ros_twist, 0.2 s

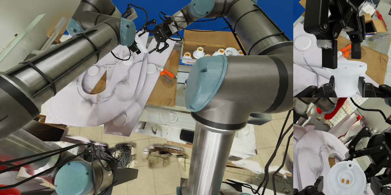R 613 141 253, -40 82 -40, 40 55 73, 88. L 597 173 241, 11 -38 -92, -91 -42 6, 46. Camera 78 -7 752, 44 15 -89, 17 -98 -8

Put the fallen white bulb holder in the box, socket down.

right_twist: {linear: {x: 0.000, y: 0.003, z: 0.001}, angular: {x: 0.00, y: -0.01, z: 0.01}}
right_gripper: {position: 0.047}
left_twist: {linear: {x: 0.000, y: 0.000, z: 0.000}, angular: {x: 0.00, y: 0.00, z: 0.00}}
left_gripper: {position: 0.006}
